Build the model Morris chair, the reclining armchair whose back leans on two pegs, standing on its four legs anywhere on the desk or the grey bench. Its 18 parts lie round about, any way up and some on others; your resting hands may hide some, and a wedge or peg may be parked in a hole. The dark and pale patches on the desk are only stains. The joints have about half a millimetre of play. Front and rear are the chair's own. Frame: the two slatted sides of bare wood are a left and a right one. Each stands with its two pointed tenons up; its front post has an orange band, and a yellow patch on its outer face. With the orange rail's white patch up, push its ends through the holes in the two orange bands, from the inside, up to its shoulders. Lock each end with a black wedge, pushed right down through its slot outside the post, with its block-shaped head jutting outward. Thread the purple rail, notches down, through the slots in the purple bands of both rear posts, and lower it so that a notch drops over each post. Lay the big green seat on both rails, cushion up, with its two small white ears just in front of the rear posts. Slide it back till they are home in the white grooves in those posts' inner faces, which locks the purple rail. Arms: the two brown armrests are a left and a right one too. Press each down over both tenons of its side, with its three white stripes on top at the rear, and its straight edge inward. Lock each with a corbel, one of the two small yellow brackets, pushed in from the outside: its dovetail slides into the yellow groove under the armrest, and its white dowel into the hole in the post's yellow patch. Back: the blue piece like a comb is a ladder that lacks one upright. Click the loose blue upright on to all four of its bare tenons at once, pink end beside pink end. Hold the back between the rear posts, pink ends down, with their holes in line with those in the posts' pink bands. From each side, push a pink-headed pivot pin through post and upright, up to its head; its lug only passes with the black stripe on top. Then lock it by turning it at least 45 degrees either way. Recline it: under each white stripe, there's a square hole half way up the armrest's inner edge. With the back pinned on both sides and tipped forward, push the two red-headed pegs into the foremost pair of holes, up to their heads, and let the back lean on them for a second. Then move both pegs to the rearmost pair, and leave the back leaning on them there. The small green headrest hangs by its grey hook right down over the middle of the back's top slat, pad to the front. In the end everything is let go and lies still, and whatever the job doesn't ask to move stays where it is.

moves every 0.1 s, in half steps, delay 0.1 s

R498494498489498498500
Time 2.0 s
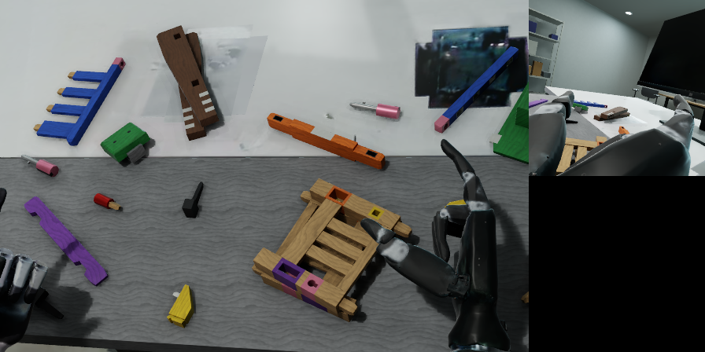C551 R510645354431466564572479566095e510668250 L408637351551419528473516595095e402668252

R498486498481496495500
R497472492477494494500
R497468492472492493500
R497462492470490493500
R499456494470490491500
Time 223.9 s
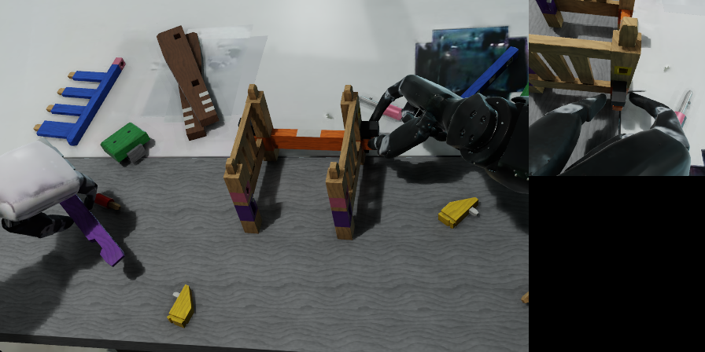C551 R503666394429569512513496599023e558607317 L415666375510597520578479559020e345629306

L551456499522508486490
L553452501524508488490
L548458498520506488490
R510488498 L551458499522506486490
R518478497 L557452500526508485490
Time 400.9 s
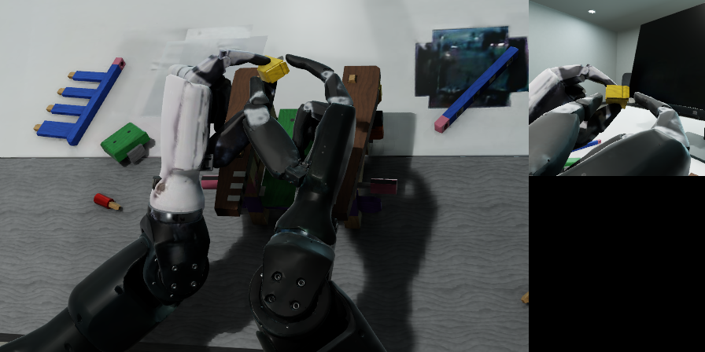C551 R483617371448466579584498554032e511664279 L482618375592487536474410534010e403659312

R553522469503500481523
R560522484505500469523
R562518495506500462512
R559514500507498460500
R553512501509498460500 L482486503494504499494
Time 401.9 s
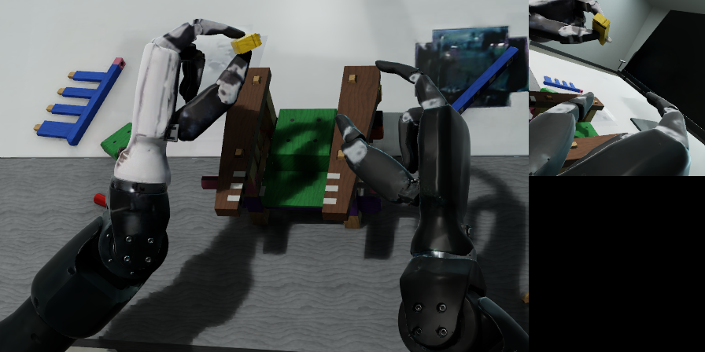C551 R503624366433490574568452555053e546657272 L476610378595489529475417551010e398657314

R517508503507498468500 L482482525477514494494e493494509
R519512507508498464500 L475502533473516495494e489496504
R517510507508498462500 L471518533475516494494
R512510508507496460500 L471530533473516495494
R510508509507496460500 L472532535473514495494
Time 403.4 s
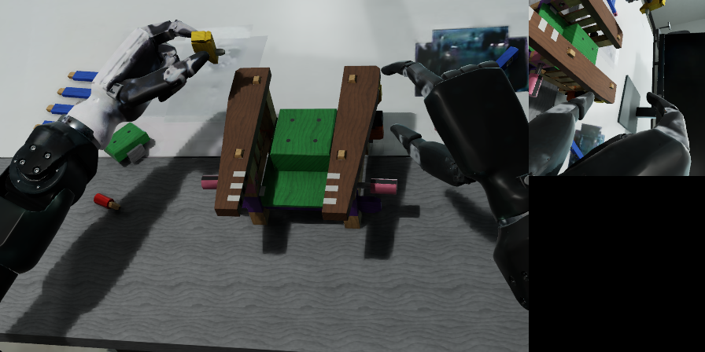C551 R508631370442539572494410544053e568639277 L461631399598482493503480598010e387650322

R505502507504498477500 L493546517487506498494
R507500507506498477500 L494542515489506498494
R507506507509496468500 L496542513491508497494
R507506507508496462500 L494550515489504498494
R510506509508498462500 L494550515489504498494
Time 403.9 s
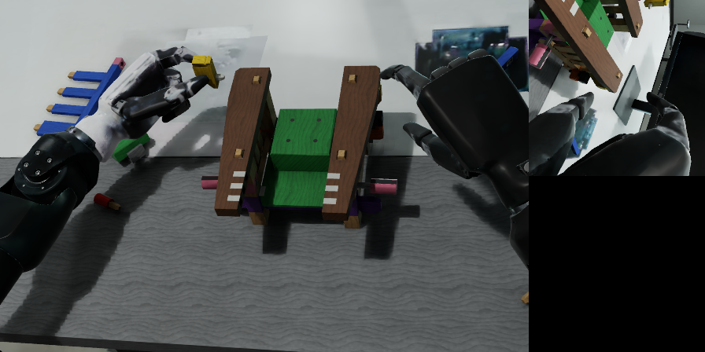C551 R510634372452549573470413539053e571634279 L458644403597479489510491599010e389648324

R507502507508496464500 L498550513489506498494
R503502508508496464500 L498550514489504498494
R505502507508496462500 L512538510494504499494
R505504507508496464500 L525526506496504499494
R505504507508496464500 L523508502
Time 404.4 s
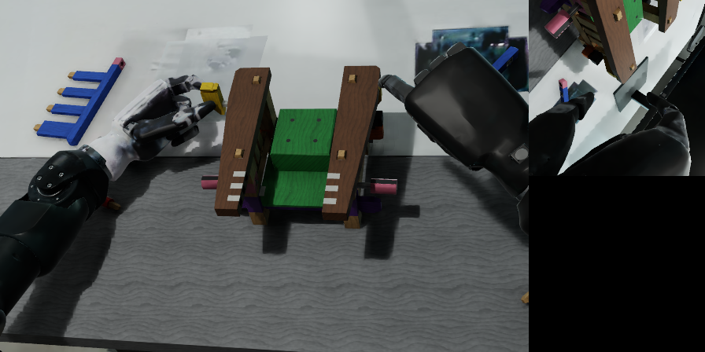C551 R511636373468558575442425533053e575627283 L458657405596476487514500599010e395647327

R503504508508496462500 L514496502
R499504508508496462500 L504494501
R497502509508496464500e499486516
R485504509508494464500e494490521
R477506508508494466500 L500496502e511506494
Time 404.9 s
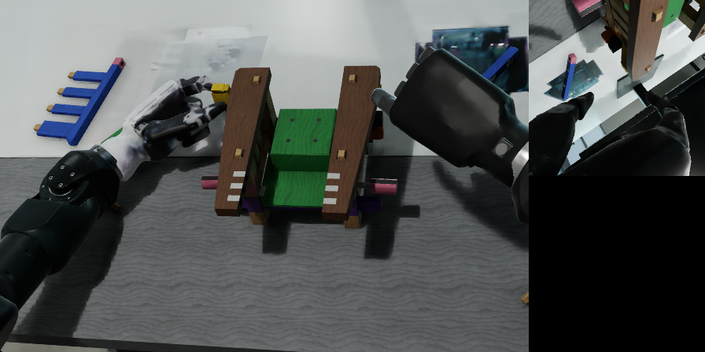C551 R512640375486561578419447527053e576621287 L460657405596475486515500599010e398646328

R469502511508494466500 Le511508494
R464506512506494464500
R458502515508494464500 L502506498
R454500514510494466500 L500504498
R449500513509492468500
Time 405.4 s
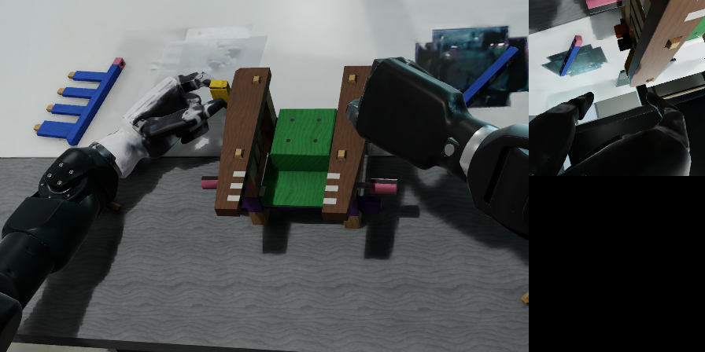C551 R507643378505557582406475523053e573619294 L460656405596475485515499599010e399647328

R449502513507492468500
R459504521506494475500
R470506525505496483500
R482508525504498487500
R489506516503500491500
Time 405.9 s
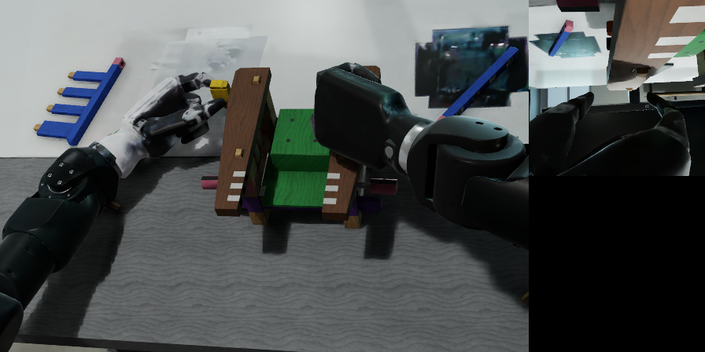C551 R499646382514552585402495519053e567617303 L460656405596475486515499599010e400647328

R492504514e491486518 Le511506494
R494506513e494484515 Le511506494
R497502517 L501496504
R497502517
R494504515500498502500
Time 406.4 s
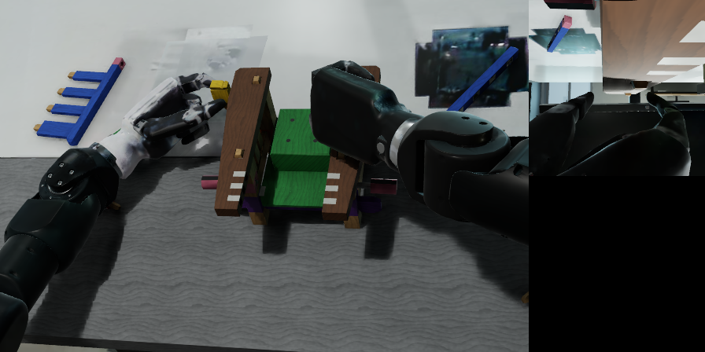C551 R499648385516550585402499519053e565616306 L460657405596475486515500599010e401647327

R494506511
R495502507
R494500503
R494498501
R494498501
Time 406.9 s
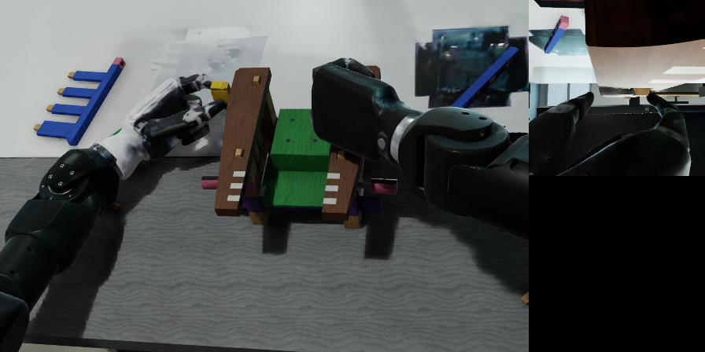C551 R499649387516550585402499519053e565616307 L460657405596475486515500599010e401648327

R494498501
R494498501
R496498501
hold
hold
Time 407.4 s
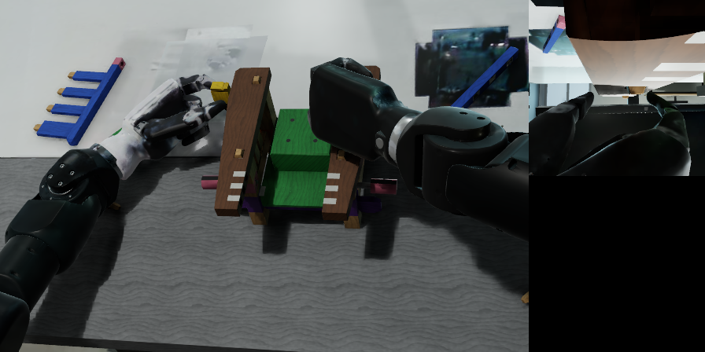C551 R498648387515550585402498518053e564616308 L460657405596475486515500599010e401648327

hold
R501504508 L500502498500496500494
R502508514498500500500 L502504498498492500494
R502508512 L502504498498494500494
R502506510 L499510494498494500494
R500508510 L499508496498492498494
R502506510 L501508494
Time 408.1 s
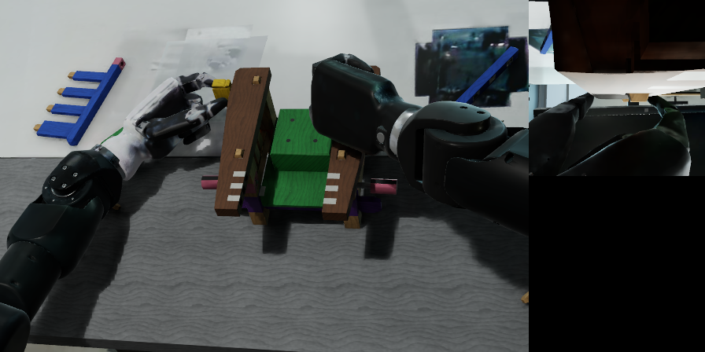C551 R499650390515550585402498518053e563616308 L461656405596475490510499599010e401649325

R502506510 L499508496
R502506512 L498506498
R501504508500500498460 L498504500
R500502502500500498460 L498506500
R500502498500500500463 L498504500
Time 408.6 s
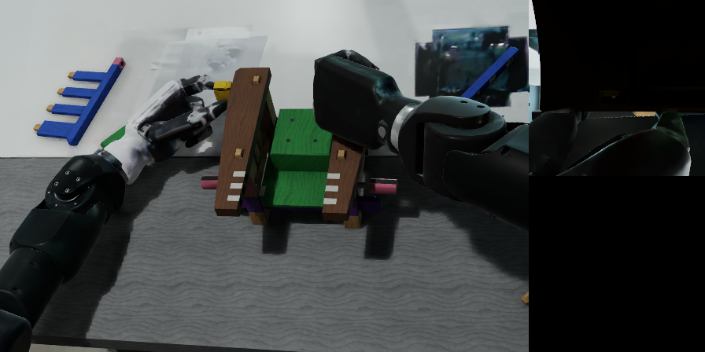C551 R499651392515550585402498519041e562616309 L461656405596475491509500600010e401651324

R500502498500500500463
R500502498498500500463e501492504
Re501492504
hold
hold
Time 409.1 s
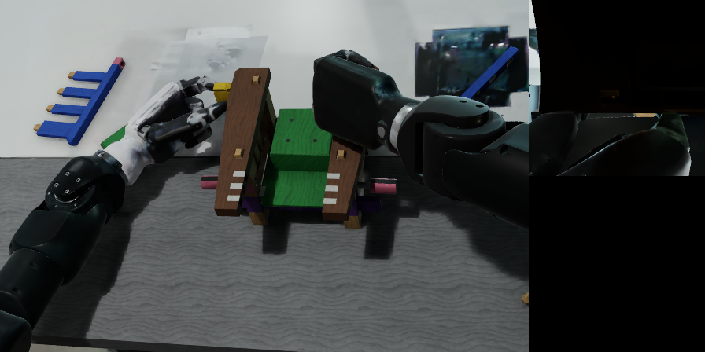C551 R499651392515550585402498518041e562616310 L461657405596475491509500600010e401651324

hold
L506500497502502502494
L510498496502504502494
L512498498
L514496500
L518492499
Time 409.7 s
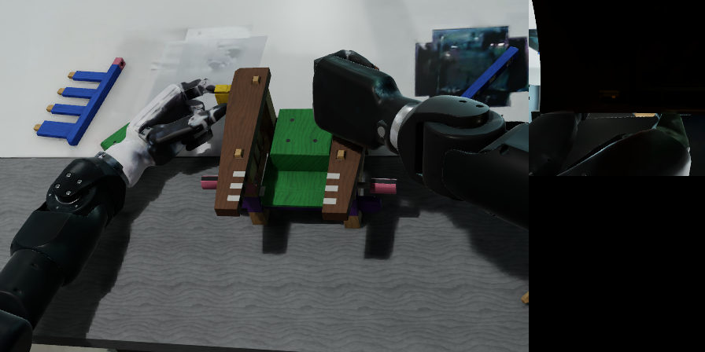C551 R499651392515551585402498518041e562616310 L462658405597475492509501600010e401651324

L518490499
L514492498
L512492498
L508492499
L508492499
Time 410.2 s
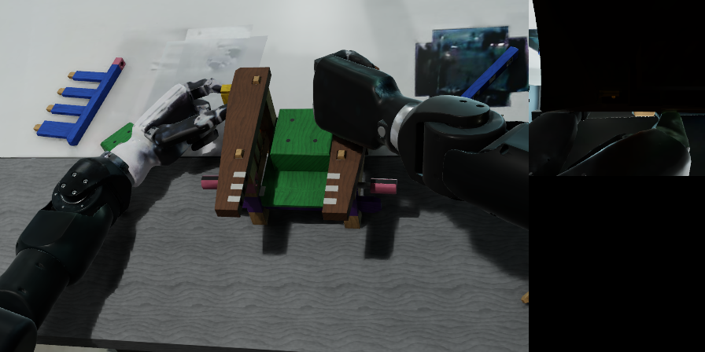C551 R499651392515551585402498519041e562616310 L463658404597475491509501600010e403651324

L508492499
L508492499
L506492499
L504494499
hold
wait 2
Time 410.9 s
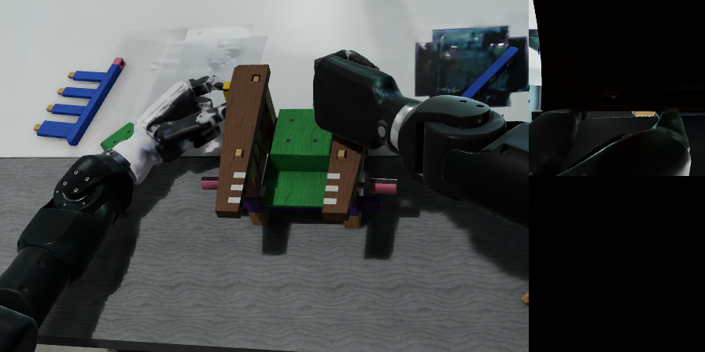C551 R499651392515551585402498519041e562616310 L464657404596475490510500600010e403650324

L492498501502502502494
L488496502
L488494500502502502494
L484496501
L482500501
L482504501
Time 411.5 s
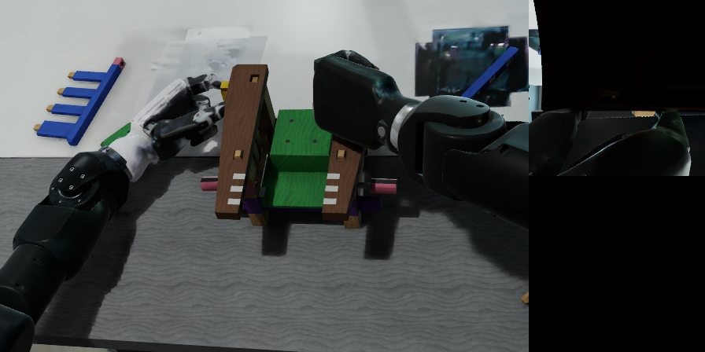C551 R499651392515551585402498518041e562615310 L463656404596477488512499599010e402650325

L484504501
L486502500
L488500500
L490500502
L492500501
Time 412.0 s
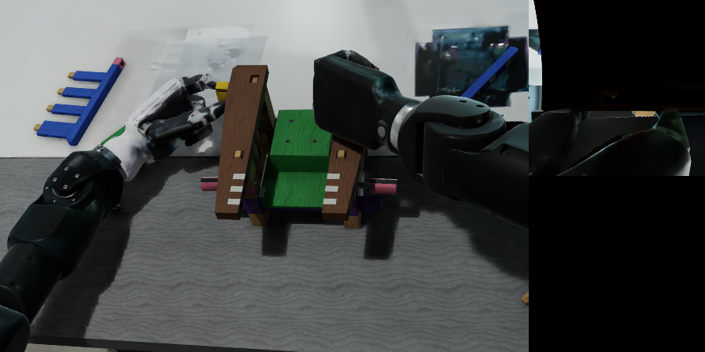C551 R499651392515551585402498518041e562615310 L462656404597477488512498599010e401650325

L494500501e503506493
L492500501
L494502501
L501508496
L500504498
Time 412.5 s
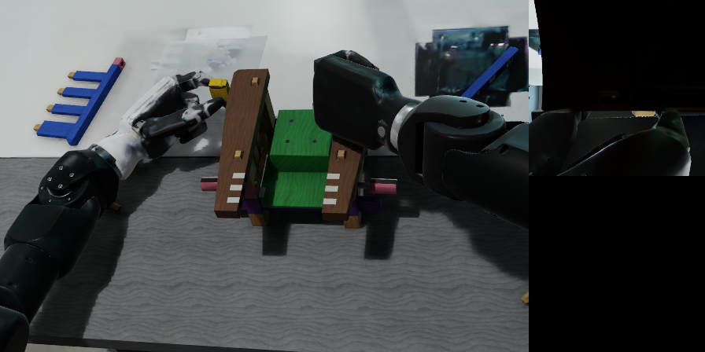C551 R499651392515551585402498518041e562615310 L460655405597476489511498599010e401650325

hold
hold
hold
hold
L506502497497498496494
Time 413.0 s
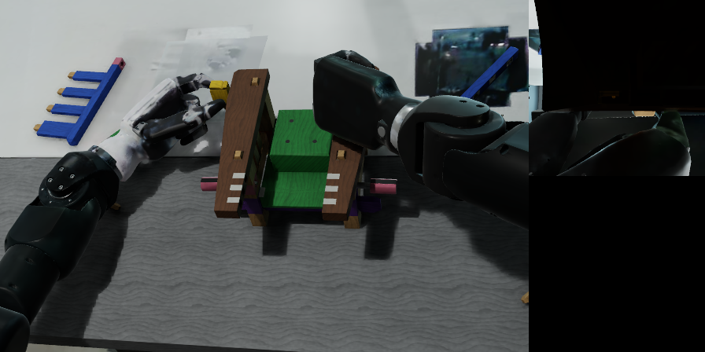C551 R499651392515551585402498518041e562615310 L460656405597477488511498599010e401650324

L510500496495496495494
L511506494
L507506495500500500494
L502504498
hold
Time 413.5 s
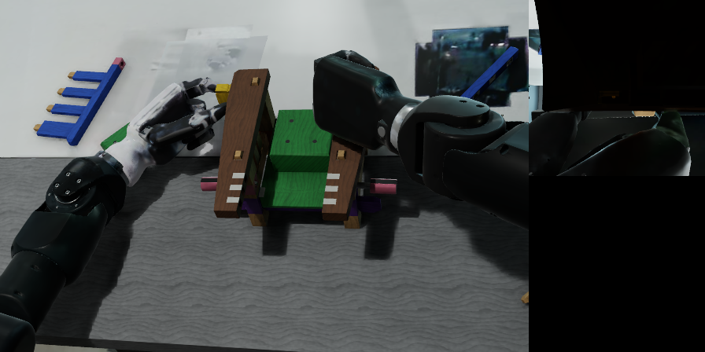C551 R499651392515551585402498518041e562615310 L462657404596475490511500599010e402652323

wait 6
L502500502502500498494
L504498501
L508496501
L512494500
L510496500
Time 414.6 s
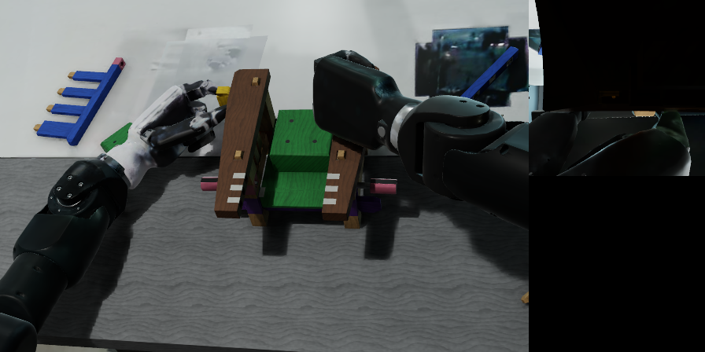C551 R499651392515551585402498518041e562615310 L462657403596474490510500600010e402652323

L510496498
L508494499
L508496499
L506496499
L508496499
L506496499
L506496499
L506498499
L504498499
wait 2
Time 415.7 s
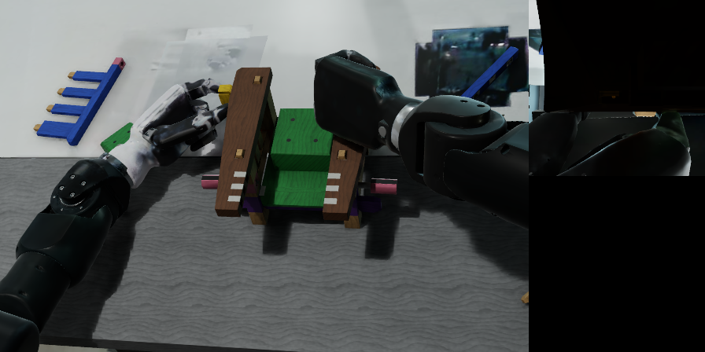C551 R499651392515551585402498519041e562615310 L463657404596474491509500600010e403651323

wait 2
L496500501
L490502502500498500494
L490502502
L490500504
L489498504
L489498504
L489498504
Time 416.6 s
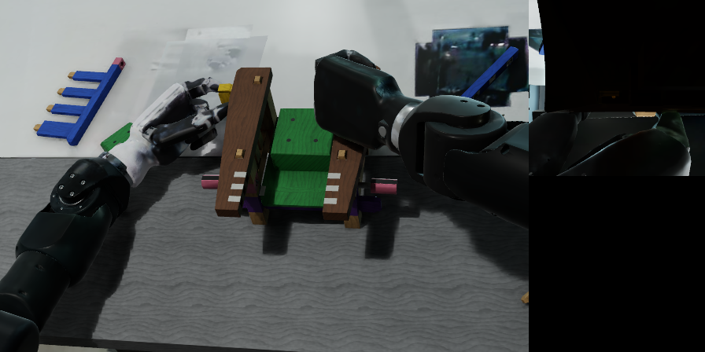C551 R499651392515551585402498519041e562615310 L463657404596474490510499600010e403651323

L489502504
L489502504
L490502504
L492502503
L494502503
L496502503
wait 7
L500500500502502500494
L500502500502504502494
L504500501
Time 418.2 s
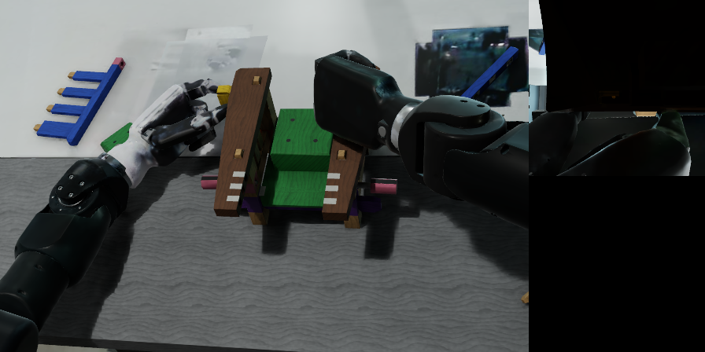C551 R499651392515551585402498519042e562615310 L462658404596474490510499599010e403651323

L506496501
L508498499
L508500499
L508500499
L508500499
L508500497
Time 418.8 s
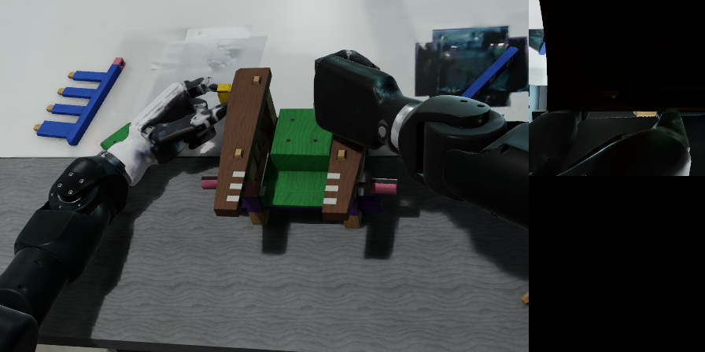C551 R499651392515551585402498519042e562615310 L462657404596475489511499599010e403651324

L506500497
L504502497
L504504497
L504504497
L504502497
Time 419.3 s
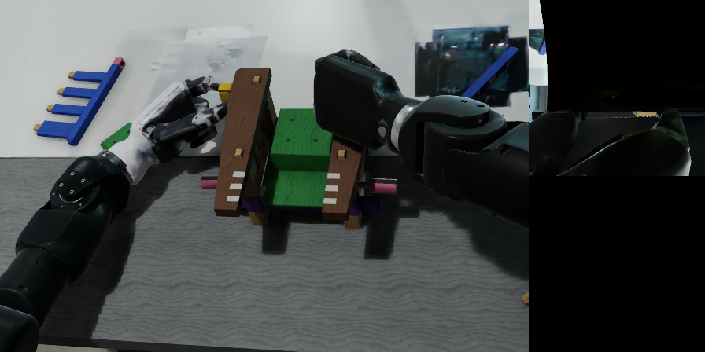C551 R499651392515551585402498519042e562615310 L463657404596474489511499599010e403651324

hold
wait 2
L502500500498502502494
L502498502
L504498501498504502494
L504498499
